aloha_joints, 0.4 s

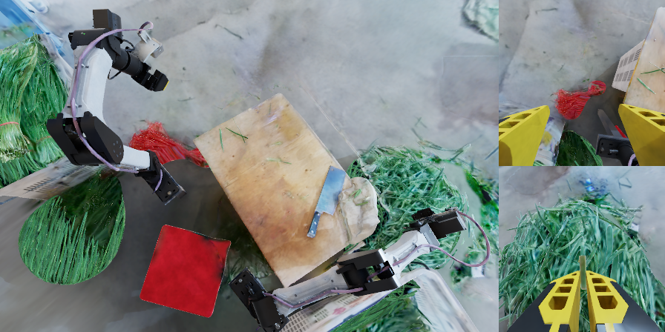R joints -19 166 142 -22 0 0, 653 -505 -42, 66 -23 -72, -33 -94 0, 7. L joints 52 79 76 -69 17 40, 213 478 199, 41 6 -91, 17 -99 1, 93. Camera 105 -113 898, 19 21 -96, 75 -66 0
[0.914, 1.370, 1.318, -1.202, 0.295, 0.692, 0.99, -0.329, 2.905, 2.477, -0.376, 0.005, 0.006, 0.07]

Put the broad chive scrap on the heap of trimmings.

[0.915, 1.370, 1.318, -1.202, 0.295, 0.692, 1.00, -0.327, 2.960, 2.482, -0.323, 0.008, 0.006, 0.00]
